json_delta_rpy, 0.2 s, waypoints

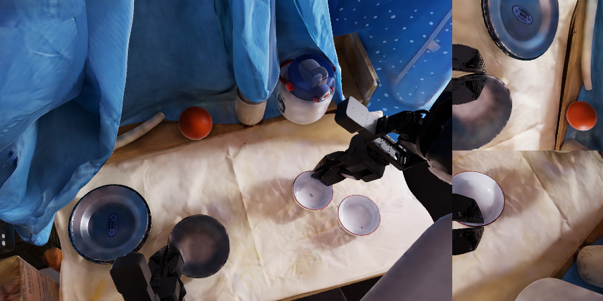R 374 -230 27, 26 45 -85, 70 -69 -15, 5. L 354 119 43, 67 -31 -68, -26 -95 19, 3. Camera 174 78 880, 36 -17 -92, -42 -91 0

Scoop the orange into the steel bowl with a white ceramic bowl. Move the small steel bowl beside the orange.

{"right": {"position": {"x": -0.2, "y": -0.6, "z": -0.8}, "rotation": {"roll": -0.1, "pitch": 0.1, "yaw": 0.0}, "grip": 0.00}, "left": {"position": {"x": -0.1, "y": -0.3, "z": 0.2}, "rotation": {"roll": 0.2, "pitch": -0.2, "yaw": -0.2}, "grip": 0.00}}
